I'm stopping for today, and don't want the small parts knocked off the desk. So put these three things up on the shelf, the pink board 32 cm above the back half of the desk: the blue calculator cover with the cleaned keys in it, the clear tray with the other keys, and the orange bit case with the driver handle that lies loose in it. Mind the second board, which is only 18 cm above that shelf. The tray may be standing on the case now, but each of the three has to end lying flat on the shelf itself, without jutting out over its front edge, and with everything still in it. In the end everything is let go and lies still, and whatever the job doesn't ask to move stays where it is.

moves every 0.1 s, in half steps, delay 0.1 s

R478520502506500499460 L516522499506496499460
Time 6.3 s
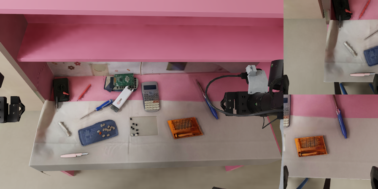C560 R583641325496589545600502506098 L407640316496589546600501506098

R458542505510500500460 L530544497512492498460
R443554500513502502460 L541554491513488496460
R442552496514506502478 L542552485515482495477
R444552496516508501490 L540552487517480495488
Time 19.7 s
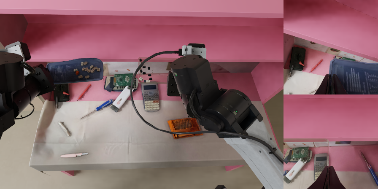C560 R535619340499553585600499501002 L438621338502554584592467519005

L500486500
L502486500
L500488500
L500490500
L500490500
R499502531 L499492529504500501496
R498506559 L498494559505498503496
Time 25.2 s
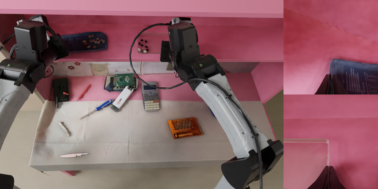C560 R534631378499551586600500501003 L437632376499549587592467520006

R497534505491500497509 L500532498490500502509
R497532505491500497500 L498532498490500502500
R497532505491500497500 L498532498490500502500
R497532505491500497500 L498532498490500502500
R497532505491498497500 L498532498490500502500
R499532504491500497500 L498532498490500502500
R498530502493500497500 L498532498490500502500
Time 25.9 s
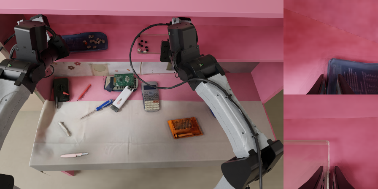C560 R534631378499551586600500501013 L438632376500549587592467519016

R498530502493500497500 L498528498492500501500
R498530502493500497500 L496528499492500501500
R498530502493500497500 L496528499492500501500
R498530502493500497500 L496530499492498501500
R498528502493500497500 L496530499492498503500
R498528502493500497500 L496530499492498503500
R498526502493500497500 L498530498492500501500
R498526502493500497500 L498532498490500502500
R498526502493500497500 L498532498490500502500
R498526502493500497500 L498530498492500501500
R498526502493500497500 L498528498492500501500
R498526502493500497500 L498530498492500501500
R498526502493500497500 L496530499492500501500
R498524502493500497500 L496532499490500502500
R498524502493500497500 L496532499490498504500
R498502502502500498500 L496508499498498502500
R500480500510500498500 L498484500509498503500
R500460490522500498500 L498466490517500503500
R504440477530500499500 L499446480527500503500
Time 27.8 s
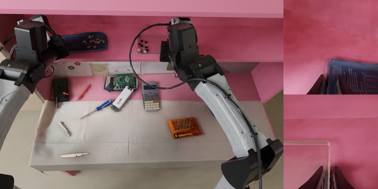C560 R533632379499550587600501501013 L438632376500548588592467518016

R511428447530502499500 L500432453531500505500
R511418423530502499500 L500420429533498504500
R510420407526500499500 L501420411529498503500
R513424400524502500500 L503424402525498502500
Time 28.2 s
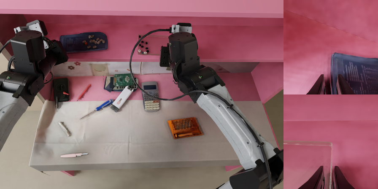C560 R533630374499542591600499502013 L437630371499541591593467516016

R517428410521504502500 L503436412520498500500
R520448417517504503513 L501452414518498499500
R525466425515504505513 L503466412514498500500
R527478424513502506506 L504472406514498498500
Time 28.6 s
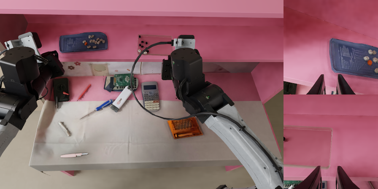C560 R534628361499539592600497503023 L438627357499536593593467513016

R521466444514502508500 L500466433514496498500
R526478453514500508500 L497462462513496496500
R533498456512498508500 L495466485511496496500
R537514455507496507500 L498472488510496496500
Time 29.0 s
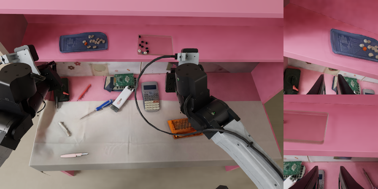C560 R537633353498539592600496504026 L438626348499535594594467513016

R538516463508494509500 L500470488510498496500
R542518470508492509500 L500468488510498496500
R540528473505488507500 L500470488510498496500
R523506480507488505500 L500468490510498496500
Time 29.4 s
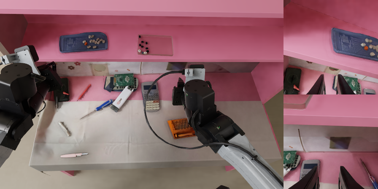C560 R544644348497541591600497505026 L438627348499535594594468513016

R521506480507488505500 L500468490510498496500
R523512482509486507500 L500468490511498496500
R535528478507486505500 L500466490511498496500
R519508482507488505500 L500466490511498496500
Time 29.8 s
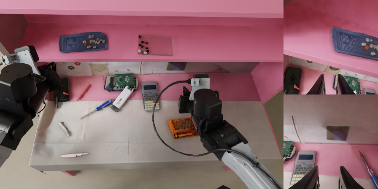C560 R550654346494544590600497508026 L438627348499535594594468514016

R515508481507486503500 L500464490511498496500
R519512482509486505500 L502464489511498496500
R531528480509486505500 L502464489511498496500
R516510485509486503500 L502464489511498496500
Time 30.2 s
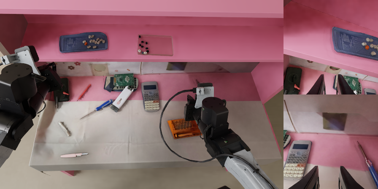C560 R556664343491547588599498511026 L438627348498535593594468514016

R512510486509484503500 L500464490511498496500
R516512487511484502500 L500464490511498496500
R527530483509484503500 L498466490511498496500
R512512488509484503500 L500466490511500496500
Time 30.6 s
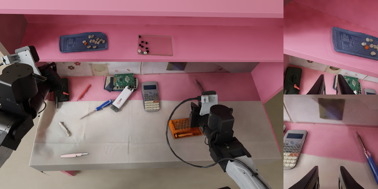C560 R562674341488549586599499514026 L438627348498535594594468514016

R510512488509482503500 L500466490511500496500
R513514492511482502500 L501468492510500496500
R524532488508484501500 L501468492510500496500
R508516490508484499500 L501468492510500496500
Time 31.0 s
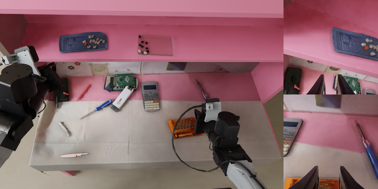C560 R567683338484551585598501518026 L438627348498535594594468514016

R505522493506482499500 L501468492510500496500
R506522497508482499500 L501468492510500496500
R511534496506484499500 L501468492510500496500
R504520497508486499500 L501470494510500496500
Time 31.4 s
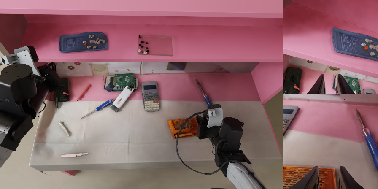C560 R571692336481553583598501522026 L438626347498535594594468514016

R496510501508486499500 L501476496508500497500
R493502505510488498500 L500480500506500497500
R495502507510490498500 L500484500
R497500507510492498500 L500484500
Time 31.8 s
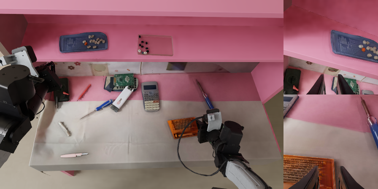C560 R572699335477554581597502526026 L438625347498533594593466513016

R497494509510492498500 L502484500
R497492509510492498500 L500484500
R498490511510492498500 L500484500
R497490509510494498500 L502484500
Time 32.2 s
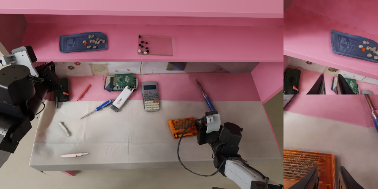C560 R572703334476555580596502528026 L438625347498533594593466513016

R498488511510494498500 L500484500
R498484511510494498500 L500484500
R498478513510496498500 L502484500
R498472513512496498500 L500484500
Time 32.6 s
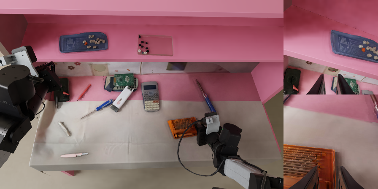C560 R572706334475556579596503529026 L438625347498533594593466513016

R498472513512496500500 L500484500
R498472513512496500500 L502484500
R498472513512496498500 L500484500
R498472513512496498500 L500484500
R498472514512496498500 L500484500
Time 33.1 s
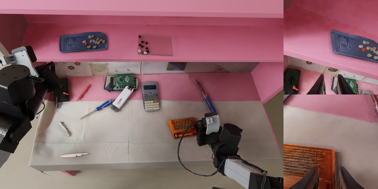C560 R572706334474556579596503529026 L438625347498533594593466513016

R497472515512498498500 L502484500
R498472513512498498500 L502484500
R498472513512498498500 L500484500
R498472514512498498500 L500486500
R498470514512498498500 L502484500
R498470514512498498500 L502486500
R498470514512498498500 L500484500
R498470514512498498500 L500484500
R498470514512498498500 L500484500
R498470514512498498500 L500486500
R498470514514498498500 L500484500
R498472514512498498500 L502486500
R500478512510498498500 L500486500
R500482510508498499500 L500486500
R499482508508498499500 L502486500
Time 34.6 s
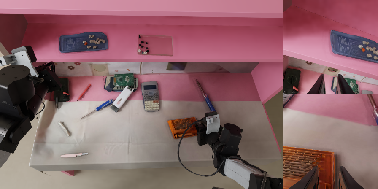C560 R572704334475554580596502529026 L438625347498533594593466513016

R497482509508498499500 L502486500
R497482509506498499500 L500486500
R498486513506498499500 L500486500
R501492516506498499500 L502486500
R501496520506498499500 L502486500
R499496516 L500486500
R499496516506496499500 L500486500
R500494520508496499500 L500486500
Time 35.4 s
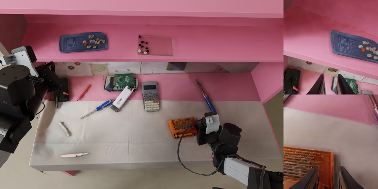C560 R572706335475554580596501529026 L438625347498533594593466513016

R497500519506496501500 L502486500
R497502515 L502486500
R498504513 L500488500
R497506509 L500490500
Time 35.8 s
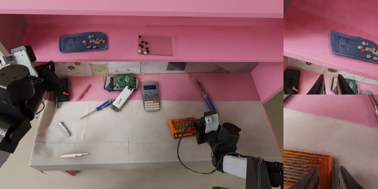C560 R572707337474552581595501530026 L438624347499533595593466513016

R497510505 L502490502
R498512502 L502490500
R498516500 L502490500
R497516496498498500500 L500492502
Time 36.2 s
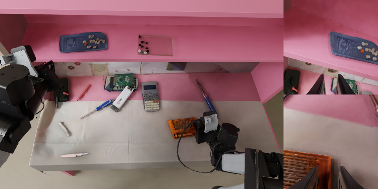C560 R572709338474551582595500530026 L438624347499532595593466513016

R497516496 L500492502
R497520492494498501500 L502492500
R498520490492498501500 L500492502
R500500500500500500500 L500492502
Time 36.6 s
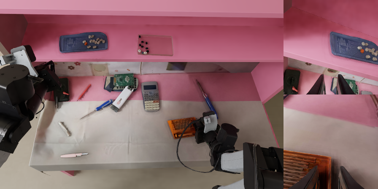C560 R572710338473550582595500531026 L438624347499532595593466513016

L502492500
L502494500
L500494502
R500506498 L500494500
R499510496496500501500 L500494500
R499514492494500501489 L502494500
R498516490492500501489 L500494500
R501516492492500501479 L500494500
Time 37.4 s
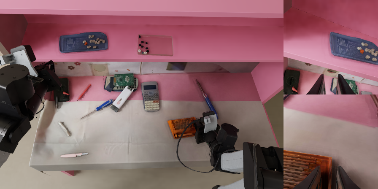C560 R572710338473550582595500531018 L438624347499532595593466513016

R501514492492502499484 L502494500
R501514492492502499500 L500494500
R503510495 L500494500
R503510495 L502494500
